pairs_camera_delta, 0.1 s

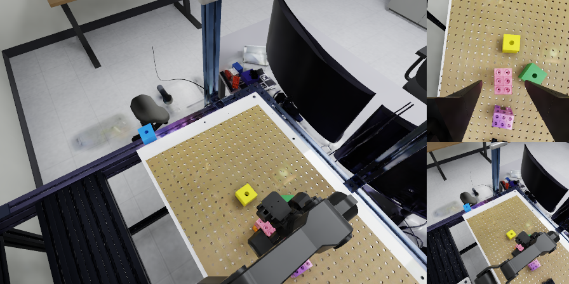R 153 216 611, -20 25 95, 77 -55 31, 76. Camera 754, 0 -51 -86

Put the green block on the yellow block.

position x=+2 y=-1 z=+1 rotation rx=-0.3 ry=+0.1 rz=+0.2 grip=+1
